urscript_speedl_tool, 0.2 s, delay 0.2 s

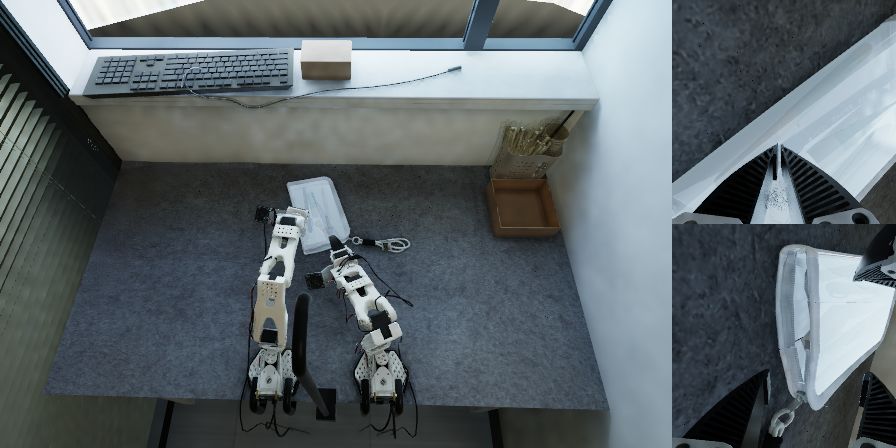R -16 873 403, -27 65 71, -23 -76 60, 45. L -100 881 503, 9 85 53, 20 -53 82, 0. Camera 927, -2 88 48, 100 2 0

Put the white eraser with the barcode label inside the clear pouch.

speedl(in_tool([-0.174, 0.022, 0.042, 1.30, -0.42, 0.80]), a=5) # right
rq_move(186) # right
speedl(in_tool([-0.003, -0.003, 0.001, 0.00, 0.00, 0.00]), a=5) # left
rq_move(255) # left
